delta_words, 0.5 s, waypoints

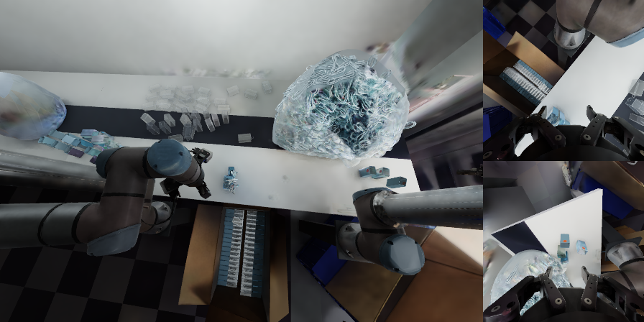R 760 563 99, -58 76 28, -43 1 -90, 67. L -194 585 110, -7 100 1, -54 -5 84, 88. Camera 1432, -5 95 32, 100 5 0

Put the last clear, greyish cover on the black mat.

R right 0 L left 22 down 67 near 114 cw 18 tipleft 12
